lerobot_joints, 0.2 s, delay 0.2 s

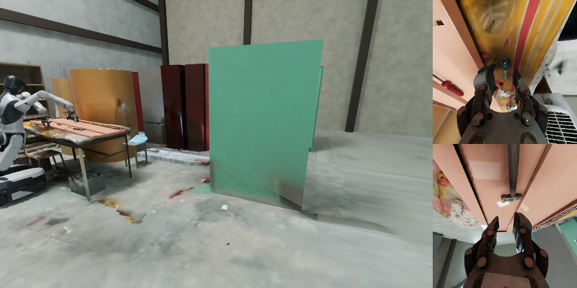R joints 50 -67 -116 -72 -42 -35 -18, 446 -599 136, 10 -30 -95, 99 3 10, 31. L joints 147 104 -142 -90 -15 -9 -52, 317 -59 52, 10 9 -99, -98 18 -9, 34. Camera -1482 -3700 657, 88 39 -28, 40 -92 0
{"right_j1.pos": 50.0, "right_j2.pos": -66.6, "right_j3.pos": -115.6, "right_j4.pos": -72.5, "right_j5.pos": -41.9, "right_j6.pos": -35.4, "right_j7.pos": -18.2, "right_grip.pos": 25, "left_j1.pos": 147.1, "left_j2.pos": 104.1, "left_j3.pos": -141.9, "left_j4.pos": -90.4, "left_j5.pos": -15.5, "left_j6.pos": -8.7, "left_j7.pos": -52.3, "left_grip.pos": 28}

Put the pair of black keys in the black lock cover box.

{"right_j1.pos": 50.0, "right_j2.pos": -66.6, "right_j3.pos": -115.6, "right_j4.pos": -72.5, "right_j5.pos": -41.9, "right_j6.pos": -35.4, "right_j7.pos": -18.2, "right_grip.pos": 26, "left_j1.pos": 154.3, "left_j2.pos": 103.7, "left_j3.pos": -141.2, "left_j4.pos": -87.7, "left_j5.pos": -10.0, "left_j6.pos": -7.2, "left_j7.pos": -53.0, "left_grip.pos": 29}
